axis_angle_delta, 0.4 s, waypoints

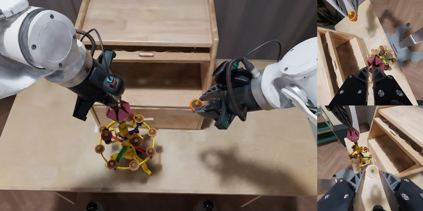R 394 -143 366, 27 58 -77, 91 -42 -1, 34. L 397 50 393, 18 -30 -94, -88 38 -29, 6. Camera 94 -45 861, 52 -1 -85, -1 -100 0

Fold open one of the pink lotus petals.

right position: 0.0 0.0 0.0; rotation: 0.37 -0.51 0.78 0.1; gripper: 0.0
left position: -0.3 2.9 -2.5; rotation: 0.86 0.44 -0.25 0.3; gripper: 0.6
